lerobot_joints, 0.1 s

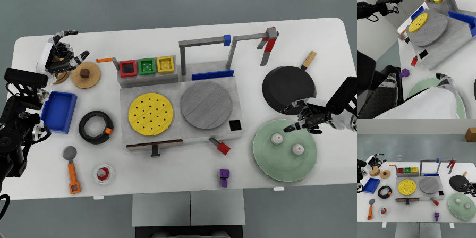R joints 51 -68 18 92 -20 26 -22, 359 -262 127, -9 91 -41, 76 -21 -62, 71, tips 0 106 197, 4 191 207, -15 120 159, -37 126 155, -58 132 150. L joints -50 36 -13 -50 13 1 -31, 579 254 197, 45 -89 10, 89 45 2, 61, tips 4 91 199, 6 181 211, 18 115 159, 40 119 155, 62 123 151. Camera 146 -8 861, 30 2 -95, -5 -100 -4
{"right_j1.pos": 51.3, "right_j2.pos": -68.3, "right_j3.pos": 17.9, "right_j4.pos": 92.1, "right_j5.pos": -19.6, "right_j6.pos": 26.3, "right_j7.pos": -22.3, "right_grip.pos": 74, "right_thumb_x.pos": -0.2, "right_thumb_y.pos": 106.3, "right_thumb_z.pos": 196.9, "right_index_x.pos": 4.4, "right_index_y.pos": 191.0, "right_index_z.pos": 207.3, "right_middle_x.pos": -15.5, "right_middle_y.pos": 120.5, "right_middle_z.pos": 159.5, "right_ring_x.pos": -37.0, "right_ring_y.pos": 126.3, "right_ring_z.pos": 154.6, "right_little_x.pos": -58.4, "right_little_y.pos": 132.2, "right_little_z.pos": 150.3, "left_j1.pos": -50.0, "left_j2.pos": 36.0, "left_j3.pos": -13.3, "left_j4.pos": -50.2, "left_j5.pos": 12.8, "left_j6.pos": 1.5, "left_j7.pos": -30.6, "left_grip.pos": 60, "left_thumb_x.pos": 4.1, "left_thumb_y.pos": 90.8, "left_thumb_z.pos": 198.8, "left_index_x.pos": 5.6, "left_index_y.pos": 181.2, "left_index_z.pos": 211.2, "left_middle_x.pos": 18.2, "left_middle_y.pos": 114.7, "left_middle_z.pos": 159.1, "left_ring_x.pos": 40.4, "left_ring_y.pos": 119.3, "left_ring_z.pos": 155.0, "left_little_x.pos": 62.3, "left_little_y.pos": 123.1, "left_little_z.pos": 151.1}

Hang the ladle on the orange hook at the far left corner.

{"right_j1.pos": 52.6, "right_j2.pos": -65.0, "right_j3.pos": 17.3, "right_j4.pos": 93.5, "right_j5.pos": -6.2, "right_j6.pos": 14.7, "right_j7.pos": -34.8, "right_grip.pos": 62, "right_thumb_x.pos": -0.2, "right_thumb_y.pos": 108.9, "right_thumb_z.pos": 196.7, "right_index_x.pos": 3.6, "right_index_y.pos": 188.3, "right_index_z.pos": 208.3, "right_middle_x.pos": -15.5, "right_middle_y.pos": 120.5, "right_middle_z.pos": 159.5, "right_ring_x.pos": -37.0, "right_ring_y.pos": 126.3, "right_ring_z.pos": 154.6, "right_little_x.pos": -58.4, "right_little_y.pos": 132.2, "right_little_z.pos": 150.3, "left_j1.pos": -49.8, "left_j2.pos": 43.5, "left_j3.pos": -7.5, "left_j4.pos": -56.3, "left_j5.pos": 23.8, "left_j6.pos": 7.3, "left_j7.pos": -33.8, "left_grip.pos": 49, "left_thumb_x.pos": 4.4, "left_thumb_y.pos": 93.2, "left_thumb_z.pos": 199.2, "left_index_x.pos": 6.0, "left_index_y.pos": 178.4, "left_index_z.pos": 211.8, "left_middle_x.pos": 18.2, "left_middle_y.pos": 114.7, "left_middle_z.pos": 159.1, "left_ring_x.pos": 40.4, "left_ring_y.pos": 119.3, "left_ring_z.pos": 155.0, "left_little_x.pos": 62.3, "left_little_y.pos": 123.1, "left_little_z.pos": 151.1}
